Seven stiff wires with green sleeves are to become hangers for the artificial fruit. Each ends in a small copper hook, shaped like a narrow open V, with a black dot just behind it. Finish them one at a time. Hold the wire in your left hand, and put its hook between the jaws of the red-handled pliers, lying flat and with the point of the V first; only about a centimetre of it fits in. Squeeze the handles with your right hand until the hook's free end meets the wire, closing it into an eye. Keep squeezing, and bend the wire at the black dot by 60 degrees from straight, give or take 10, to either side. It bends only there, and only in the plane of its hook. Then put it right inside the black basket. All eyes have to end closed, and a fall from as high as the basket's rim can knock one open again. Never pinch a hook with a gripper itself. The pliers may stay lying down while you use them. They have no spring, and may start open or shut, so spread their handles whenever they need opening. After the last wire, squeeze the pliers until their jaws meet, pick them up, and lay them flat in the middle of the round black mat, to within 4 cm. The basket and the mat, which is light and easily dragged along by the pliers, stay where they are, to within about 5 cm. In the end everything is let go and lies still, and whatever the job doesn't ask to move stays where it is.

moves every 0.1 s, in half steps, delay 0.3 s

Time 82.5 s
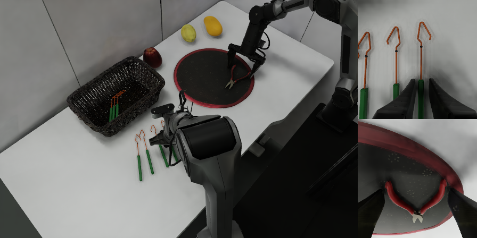C557 R560708438478593472582502442087 L498709366489594533595500532017

hold
L500500500500500500484
L498500501500500500484
L500500500500500500494
L498500501500500500494
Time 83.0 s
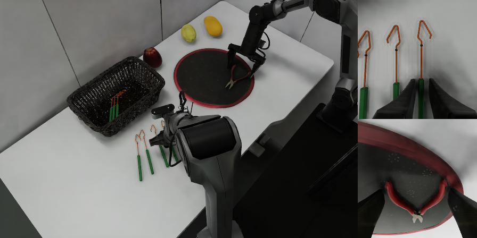C557 R560708438478593472582502442087 L498709366489594533595500532017

L500500500500500500494
L500486500
L498472501
L514460511498514501495
L527450525500528500495
L542458538502540499495
L550468541502546499495
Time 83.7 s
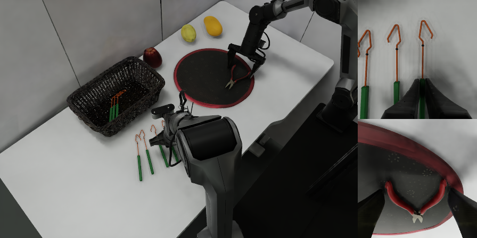C557 R560708438478593472582502442087 L498708365489594533595500531007

L554480541502548499495
L555486543499548498495
L556494540499548498494
L556498540499550498494
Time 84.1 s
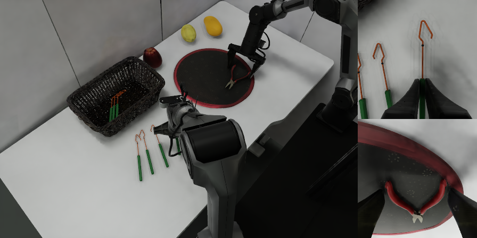C557 R560708438478593472582502442087 L504703370496594535599501511007

L558500539499550498494
L559500541499550498494
L559500543499550498494
L562500544499550498494
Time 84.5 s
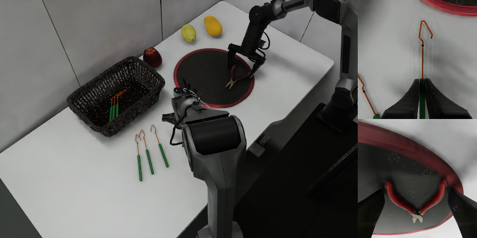C557 R560708438478593472582502442087 L512702377505594535599500484007

L564504548499548498494
L565506551498546496494
L561510551498534496494
L555514552498520496494
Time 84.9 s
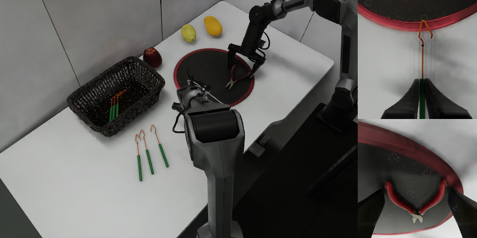C557 R560708438478593472582502442087 L520704384514594532590500457007

L548510551499510498494
L541504547
L529498530
L522496525
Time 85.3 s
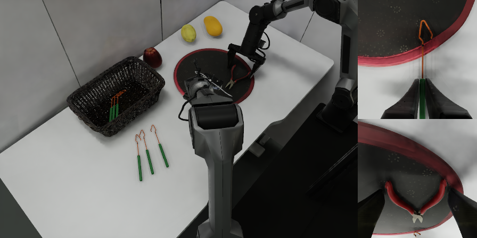C557 R560708438478593472582502442087 L529707393520594528581500442007

L519494522
L519494522
L520494519
L518494516
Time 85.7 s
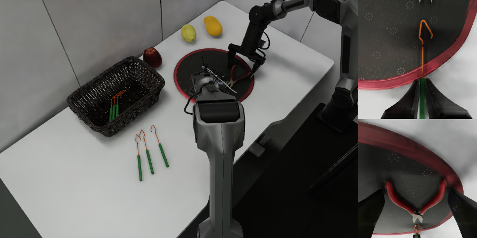C557 R560708438478593472582502442087 L534708398521594528581500441007

L517494514
L514494511
L513496509
L514494511
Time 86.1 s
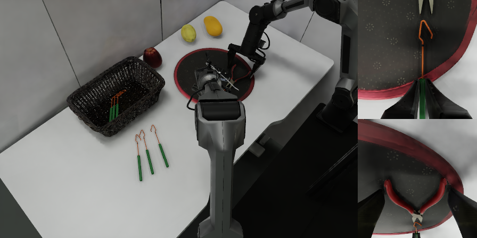C557 R560708438478593472582502442087 L536708402521594528581500441007

L510494508
L509496505
L506496499
L504496500
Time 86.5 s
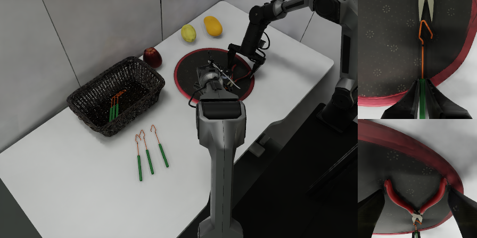C557 R560708438478593472582502442087 L537708404521594528581500441007

L504494500
L504494500
L504496500
L504496498
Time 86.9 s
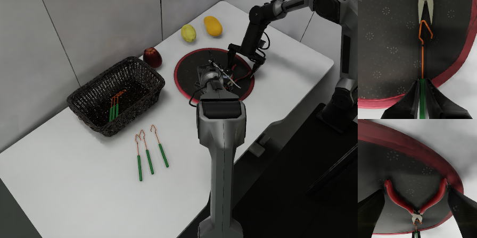C557 R560708438478593472582502442087 L537708404521594528581500441007

hold
hold
hold
R500500500500500500460
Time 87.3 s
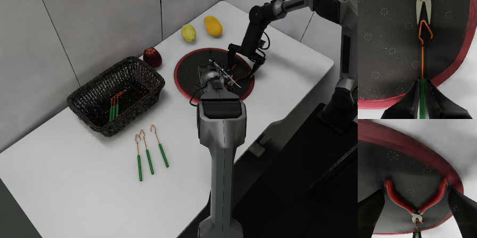C557 R560708438478593472582502442087 L538708404521594527581499441007

R500500500500500500460
R500500500500500500474
R499500498500500500487
R499500498500498500487
R499500498500498500487
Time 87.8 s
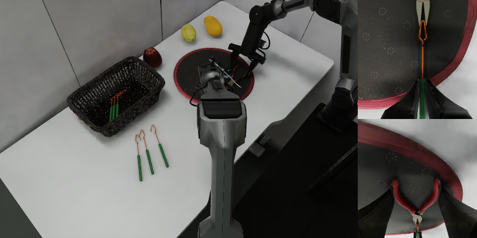C557 R560708438478593472581502442061 L538708404521594527580499441007

L502498499502490499494
L505498497502480499494
L511498495502466499494
L515498493500456500494
L517498494500450500494
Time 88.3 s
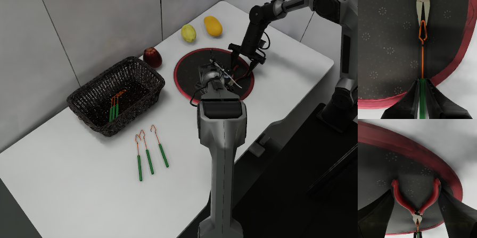C557 R560708438478593472582502442061 L539708403521594527582499442007

L520498495502448499494
L521498497502448499494
L519498498502448499494
L520498500502448499494
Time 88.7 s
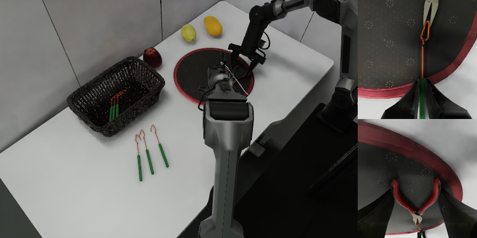C557 R560708438478593472582502442061 L541708402515594530591499459007

L518500501503448501494
L519500502503448501494
L518500505503448501494
L510498507502464499494
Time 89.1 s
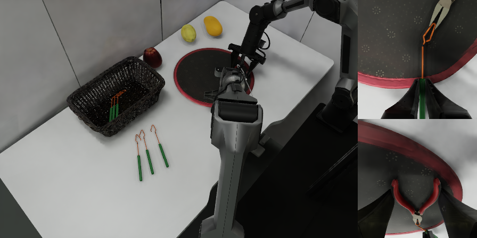C557 R560708438478593472582503443061 L545708401504594533599500490007

L508498507500468500494
L506498508500466500494
L508500507500466500494
L509500509501466502494
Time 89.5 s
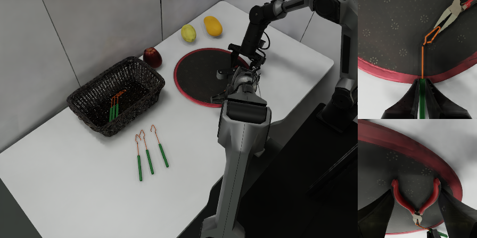C557 R560708438478593472582503443061 L548708401495594533599501514007

L509500509501464502494
L509500509501468502494
L503500507501480502494
L498500505501490502494
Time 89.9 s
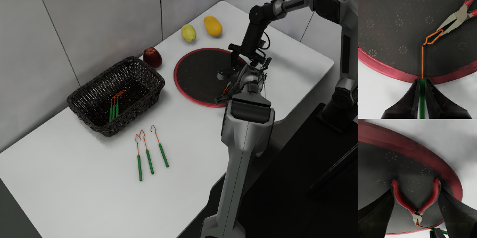C557 R560708438478593472582502442061 L550708402489594532595501531007

L495500504
L495500504
L495500504
L495500504
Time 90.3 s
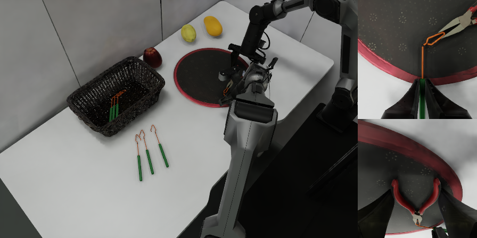C557 R560708438478593472582502442061 L551708403485594530591501541007

L495500504
L495500504
L496500502
hold
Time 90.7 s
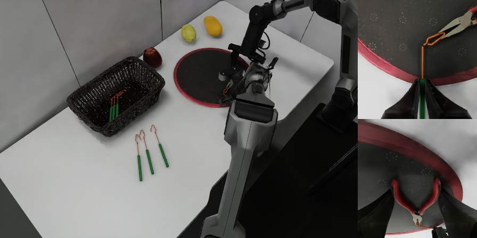C557 R560708438478593472582502442061 L551708403485594530591501542007

hold
R501502497500500500514
R501500497500500500514 L497500499
R502500499500500500510 L491490489
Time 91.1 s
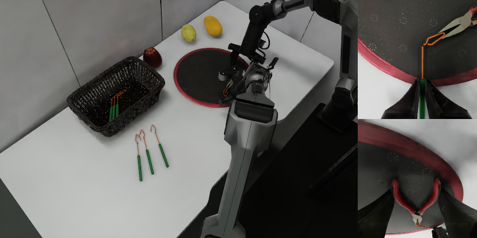C557 R560708438477593472581503442061 L551708403485594530591501542007

L488478479
R502482499 L486454474
R500460500 L486432474
R499458498 L478424475
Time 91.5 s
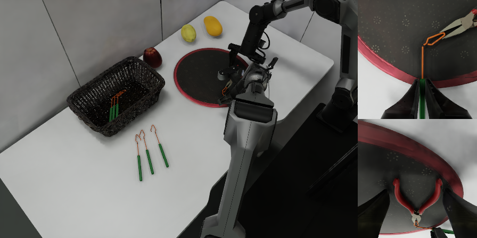C557 R560708438477593472581503442073 L550707403484594531591502542007

R496462502 L469424475497504499494
R495474504 L452438478497506499494
R495484504 L443450482497508497494
R494486505503502501460 L432464485497508497494
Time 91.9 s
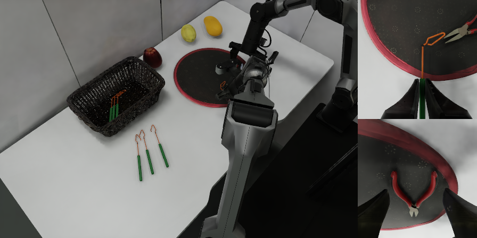C557 R560704437478593471582501443074 L546696401483593533591501542007

R494488505503502503460 L429470489497510497494
R494498505503500503460 L427474490499512498494
R494510505503500503478 L428478491499512498494
R494518505503500501490 L427480494499512498494
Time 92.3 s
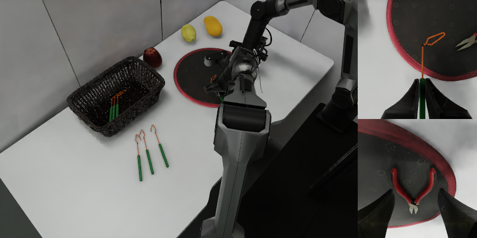C557 R560703437478593471582501442050 L535687400484593533592502539007

R495524504 L428480498501512497494
R498526501 L428480500503512497494
R497524499 L429478504505514496494
R497520499 L428478507506514495494
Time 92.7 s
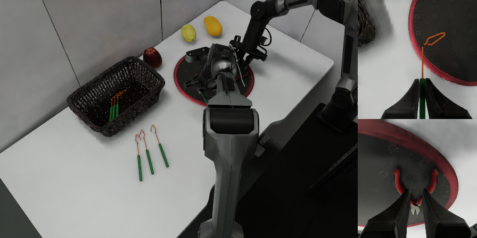C557 R560704438478593472581502442018 L521683399485593533594503534007

R497516499 L428478511507514497494
R497512497 L426478512507514497494
R497508497 L426480512508514498494
R497506497 L427488509505514497494
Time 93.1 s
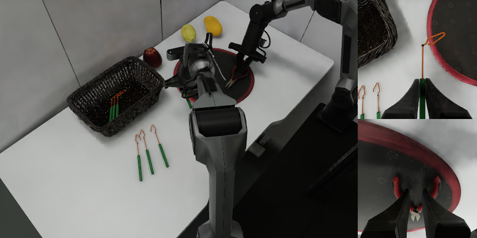C557 R560707438478594472582502442018 L508682398487593533595503530007

R497506497 L428496507505512496494
R497506497499502503532 L426500507505512496494
R498504496501500502532 L428502507505512496494
R499502498500500500518 L426502506505514496494
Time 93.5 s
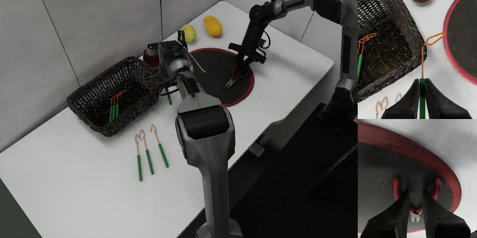C557 R560707438478594473582502442018 L494678400489592538597502524007

R500502500500500500506 L427502505505514496494
R500500500500500500506 L428504507505514496494
R500500500500500500506 L429506508505512496494
R500500500500500500506 L429510508505512496494
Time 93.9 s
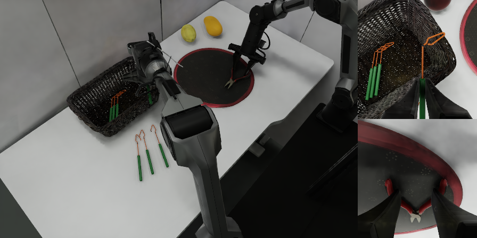C557 R560708438477593472581503442043 L480677401491591540598502518007

R500500500500500500506 L429514508503514497494
R500500500500500500486 L434526509502514495494
R500500500500500500486 L438536509500512496494
R500486500500500500491 L464556508497508495494
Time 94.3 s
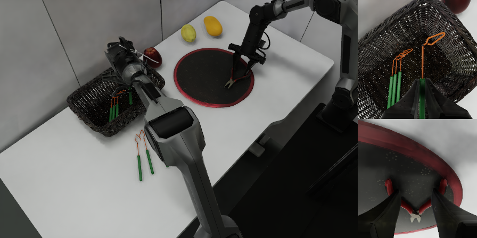C557 R560708438477593472581503442043 L464678401494590543599502512007

R500470500 L488570508493506494494
R500464500 L506574508492504493494
R500460500 L513568509493504494494
R497468503 L513544509497504497494
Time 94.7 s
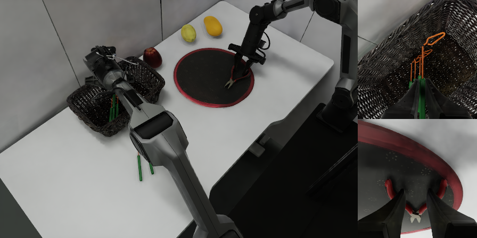C557 R560708438477593473581503442030 L452683401495591542600502508007

R498476505 L511536510
R501482506 L509532511500504500494
R501484506 L509534511
R501484506 L510534508497502497494
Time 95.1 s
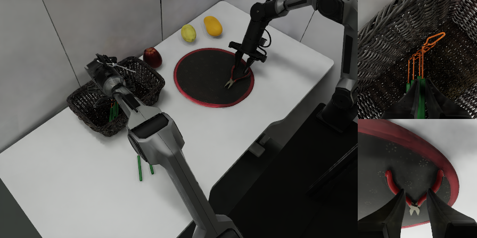C557 R560704437477593471581502442030 L452695401498593537600499507007

R499484507 L511530510
R500488504 L511524510
R500494504 L513518509
R501498502500500500540 L511516510500502500494
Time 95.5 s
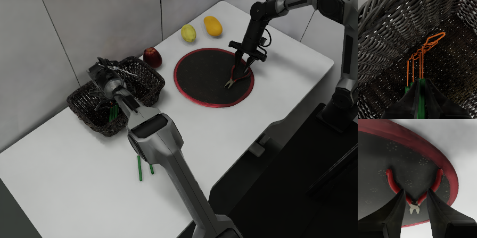C557 R560704437477593472581502442030 L452699401498594535600499507007

R501498502500500500540 L510522508
R500500500500500500540 L512522508
R500500500500500500524 L510514508
R500500500500500500512 L510508508
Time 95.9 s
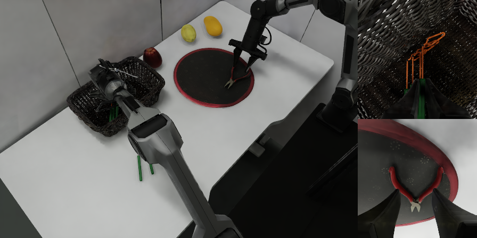C557 R560702438477593472582503442053 L452702401498594534600500506007

L512508508
L512508508
L512508508
L510504508
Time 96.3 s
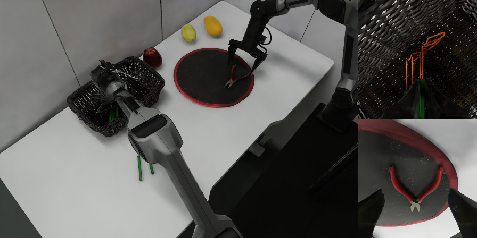C557 R560702438477593472582503442088 L452703401498594534600500506007

L507504506
L506502504
hold
hold
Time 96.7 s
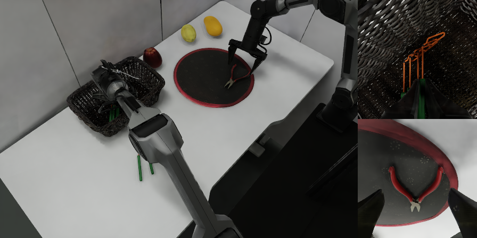C557 R560702438477593472582503442088 L453704402498594534600500506007

hold
hold
hold
R501510502500506500500 L500496500499500498514
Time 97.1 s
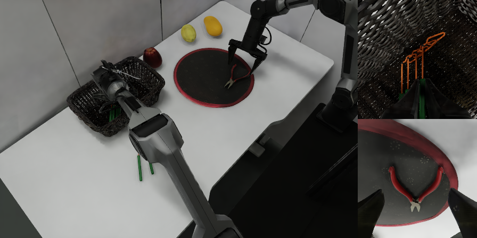C557 R560702438477593472582503442088 L453704402498594534600500506007

R502518504500510500500 L500494500499500498510
R502524504500510500500 L503468497500500500507
R503530501499506498500 L506442493
R502530499 L511420486
R503530497 L517406479503500501500
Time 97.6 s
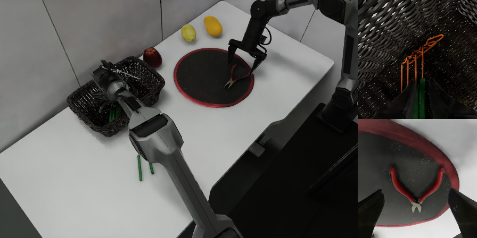C557 R559703438477593473581503441088 L453704402499594534600499506017

R503526497 L528408470505500502500
R503522497 L536420459504500500500
R503518497 L544438453506498499500
R503516497 L549448449507498501500
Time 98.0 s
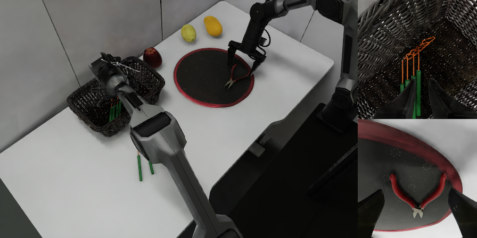C557 R559705439477594474580503440088 L455693400499594535600499506017

R502516495 L554460444508494503500
R502514495 L556466444506492504500
R503512497 L555472442503488503500
R502506499 L554478440501486502500
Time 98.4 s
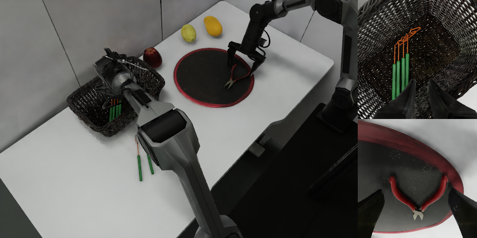C557 R559706439477594474580503440088 L463683392499593537600498507017

L552484436499484503500
L551488435497482503500
L551492435497480503500
L550498435496480502500
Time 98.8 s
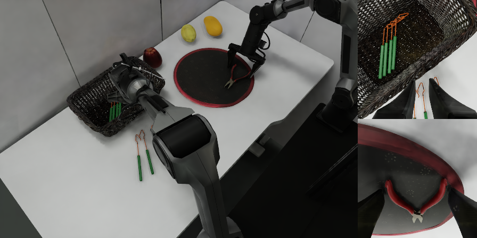C557 R560708438477594473579502439088 L473679382497592538599498513017

L548510436496482502500
L546520437496482502500
L537540450497486503500
L526556461497490503500
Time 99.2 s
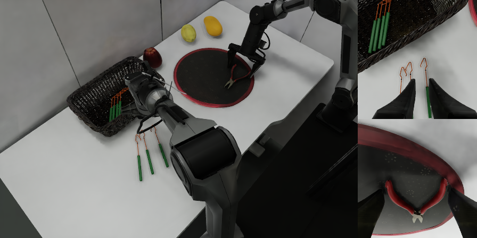C557 R560708438477594473579502439088 L483679371493593535597498524017

L510570480500494504500
L500574491
L496574500
L496572502
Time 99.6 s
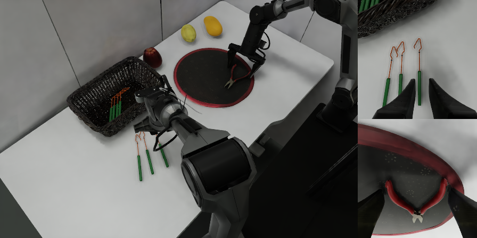C557 R560708438477594473579502439088 L490685363491594532595498531017

L496548502
L496540500
L496538500
L497538499
